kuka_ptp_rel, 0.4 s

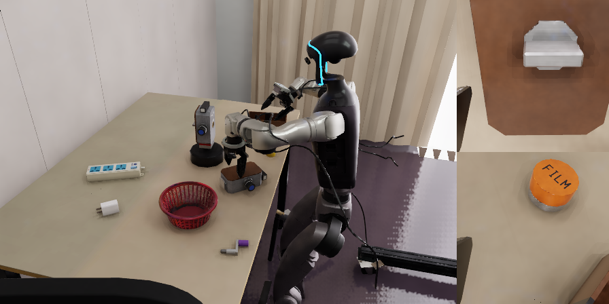R joints 2 -57 -21 -3 23 13 70, 270 -237 107, 54 63 -55, 82 -56 17, 82. L joints -86 61 -81 -5 -2 6 -76, 277 137 69, 0 0 -100, -73 68 0, 82. Camera -97 1120 756, 32 -80 -51, -93 -37 0

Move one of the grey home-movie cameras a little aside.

L: PTP_REL {A1 2.18, A2 -1.55, A3 -1.24, A4 1.31, A5 1.74, A6 -0.07, A7 2.60}
